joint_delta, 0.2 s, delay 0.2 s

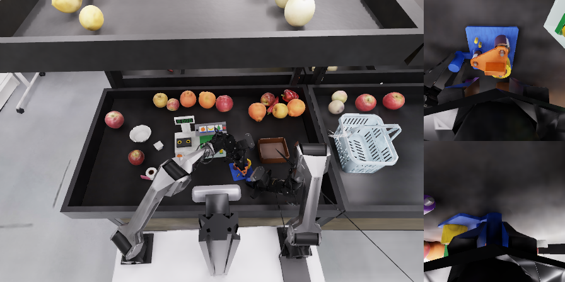R joints -3 129 -25 -53 -55 -8, 285 -170 32, 45 61 -65, -80 60 1, 21. L joints -45 145 -117 -21 50 45, 363 -143 100, 6 -43 -90, 98 19 -2, 48. Camera -160 -4 1084, 54 0 -84, -3 -100 -2

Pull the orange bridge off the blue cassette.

R500500500500500500479 L501515514492472513501
